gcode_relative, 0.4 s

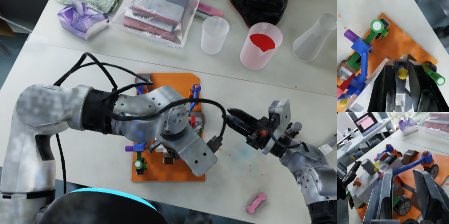R 306 -146 162, 49 86 -13, 75 -49 -45, 20. L 206 -50 148, -18 -18 -97, -74 67 2, 11. Camera 83 -44 682, 37 6 -93, 16 -99 0

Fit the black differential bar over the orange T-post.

T1 G91 G1 X0.0 Y-0.2 Z-0.4 A0.0 B0.0 C0.0 S21.5
T2 G91 G1 X0.0 Y0.0 Z0.0 A0.0 B0.0 C0.0 S0.0
